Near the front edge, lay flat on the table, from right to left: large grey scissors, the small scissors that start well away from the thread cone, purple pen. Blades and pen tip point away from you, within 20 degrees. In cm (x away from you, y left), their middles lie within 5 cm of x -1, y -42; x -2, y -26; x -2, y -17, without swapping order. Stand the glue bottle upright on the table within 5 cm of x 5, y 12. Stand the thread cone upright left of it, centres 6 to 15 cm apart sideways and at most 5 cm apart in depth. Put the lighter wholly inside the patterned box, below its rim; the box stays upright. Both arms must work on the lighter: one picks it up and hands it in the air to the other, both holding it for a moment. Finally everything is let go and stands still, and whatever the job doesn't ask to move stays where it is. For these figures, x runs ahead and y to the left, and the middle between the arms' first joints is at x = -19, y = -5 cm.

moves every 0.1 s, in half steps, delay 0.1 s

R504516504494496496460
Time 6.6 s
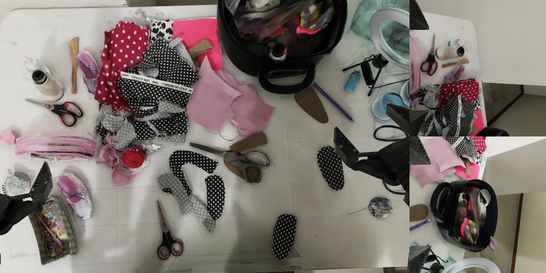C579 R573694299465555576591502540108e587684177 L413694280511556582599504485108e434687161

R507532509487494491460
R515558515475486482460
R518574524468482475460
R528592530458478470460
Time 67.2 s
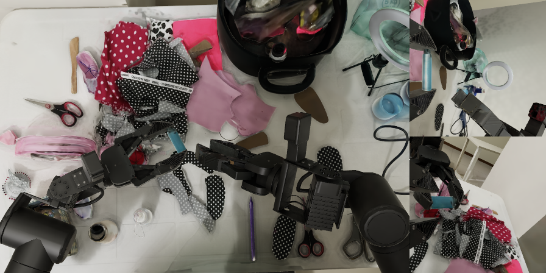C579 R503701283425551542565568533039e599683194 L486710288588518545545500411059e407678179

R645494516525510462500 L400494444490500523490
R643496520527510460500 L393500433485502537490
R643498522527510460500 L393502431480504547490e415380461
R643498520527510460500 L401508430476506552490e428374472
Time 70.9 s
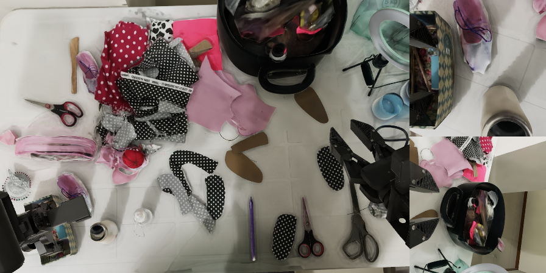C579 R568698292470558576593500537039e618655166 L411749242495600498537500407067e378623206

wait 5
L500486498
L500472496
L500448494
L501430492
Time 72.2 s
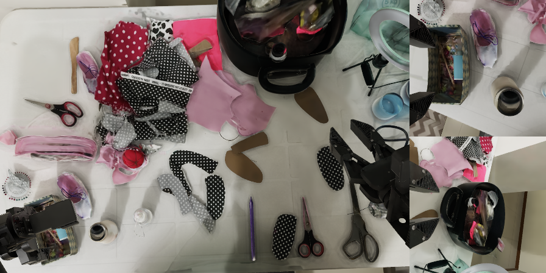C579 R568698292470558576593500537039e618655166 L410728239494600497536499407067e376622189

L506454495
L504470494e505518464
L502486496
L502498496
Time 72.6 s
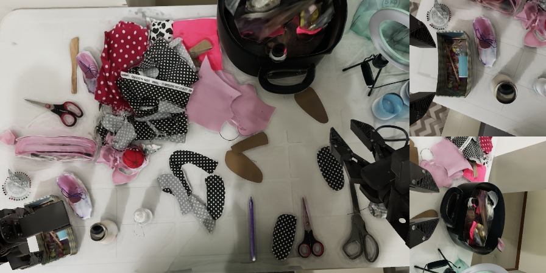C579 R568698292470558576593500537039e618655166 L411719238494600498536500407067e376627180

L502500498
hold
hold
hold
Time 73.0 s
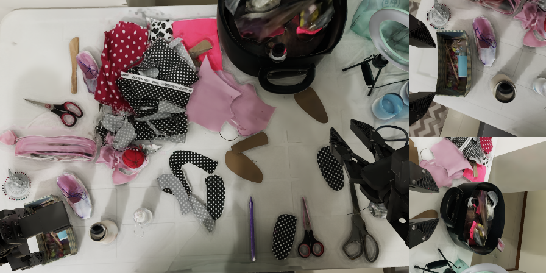C579 R568698292470558576593500537039e618655166 L411719238494600498536500407067e376627179

hold
hold
hold
hold
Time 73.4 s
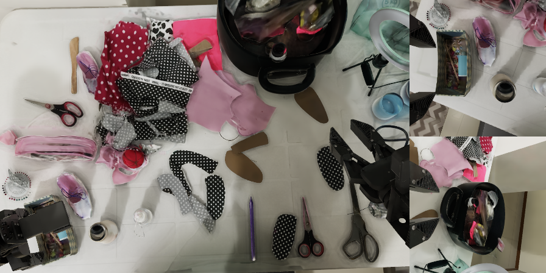C579 R568698292470558576593500537039e618655166 L411719238494600498536500407067e376627179

hold
hold
hold
hold
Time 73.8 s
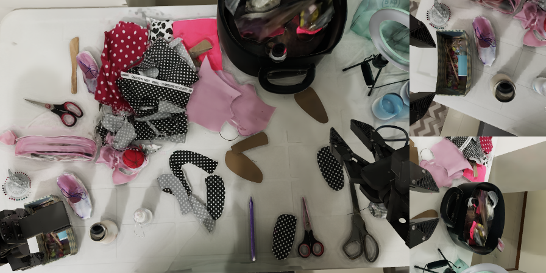C579 R568698292470558576593500537039e618655166 L411719238495600498536500407067e376627179

hold
hold
hold
hold
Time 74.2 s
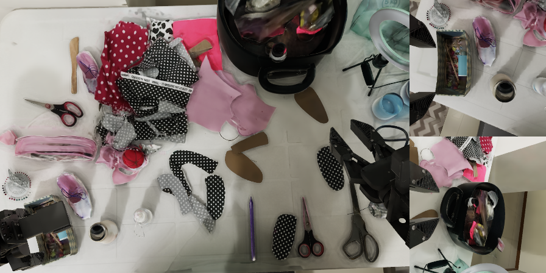C579 R568698292470558576593500537039e618655166 L411719238495600498536500407067e376627179

done
